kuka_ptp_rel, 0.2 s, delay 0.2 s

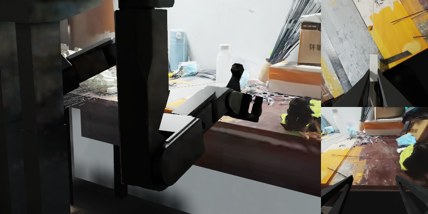R joints 3 4 0 -105 -5 0 33, 448 -217 50, 93 2 -37, 2 -100 -1, 99. L joints 24 -14 -24 95 24 -1 -82, 478 119 53, 43 -22 -88, -46 -89 0, 15. Camera -688 -714 384, 80 54 -26, 56 -83 1

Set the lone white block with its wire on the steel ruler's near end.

R: PTP_REL {A1 -0.75, A2 1.08, A3 1.22, A4 -0.31, A5 -0.22, A6 2.71, A7 2.45}
L: PTP_REL {A1 -1.24, A2 -0.52, A3 0.91, A4 1.08, A5 -1.53, A6 3.55, A7 0.00}
L: GRIP(8.9)
